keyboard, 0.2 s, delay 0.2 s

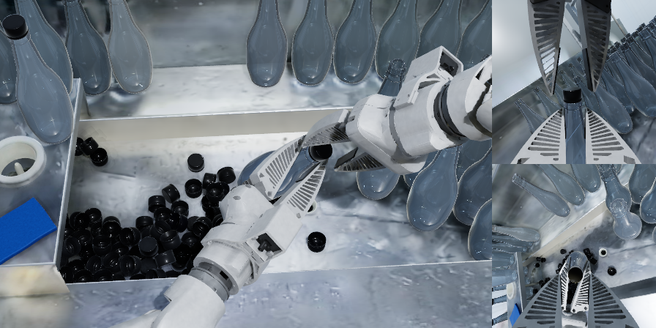R 109 739 560, -45 80 39, 78 56 -26, 50. L 91 791 594, 54 5 84, 66 60 -46, 35. Camera 981, 0 81 59, 100 0 0

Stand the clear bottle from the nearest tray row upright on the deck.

R> d9 r18 s9 L> a9 r11 s5 l1 x35
